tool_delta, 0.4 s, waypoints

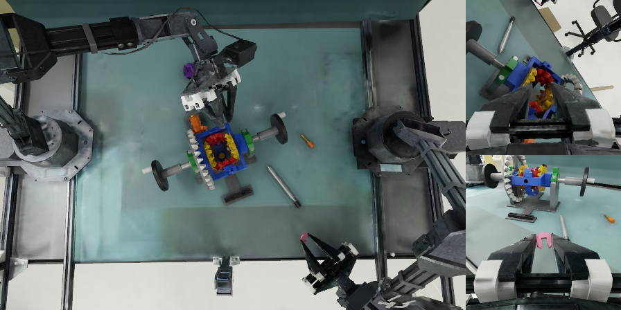R 205 725 -103, -63 4 78, 78 -1 63, 21. L -9 604 178, 34 54 -77, -54 -55 -63, 25. Camera 797, 2 99 16, 100 -2 0

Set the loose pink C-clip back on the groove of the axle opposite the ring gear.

R500503495500502500490 L520514512502502494492
